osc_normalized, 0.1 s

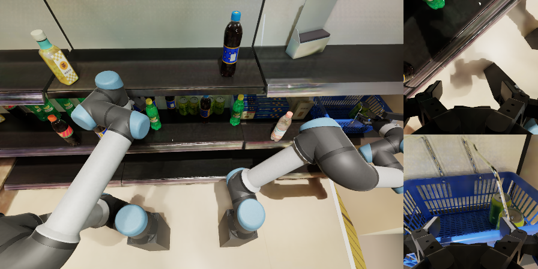R 441 -937 201, 89 -18 -42, -20 -98 0, 85. L 332 254 265, 0 1 -100, -66 -75 0, 85. Camera -168 -19 960, 57 -4 -82, -5 -100 2

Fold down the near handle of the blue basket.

[0.001, -0.041, 0.006, 0.000, 0.000, 0.000, -1.00, 0.000, 0.000, 0.000, 0.000, 0.000, 0.000, -1.00]
